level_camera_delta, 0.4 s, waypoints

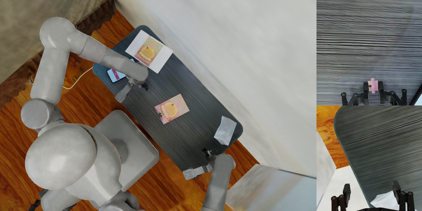R 236 1226 -97, 0 100 0, -47 0 88, 70. L -89 1320 279, 0 100 1, -74 0 67, 15. Camera 1330, 0 99 13, 100 0 0

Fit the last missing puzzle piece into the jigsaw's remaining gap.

R500500500500500500501 L500500499499500500494
